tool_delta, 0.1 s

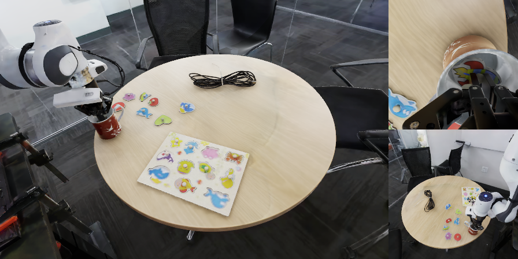R -391 523 576, 0 100 0, -99 0 -10, 12. Camera 589, -7 73 68, 100 9 0

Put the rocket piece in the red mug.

R499499500500500500488
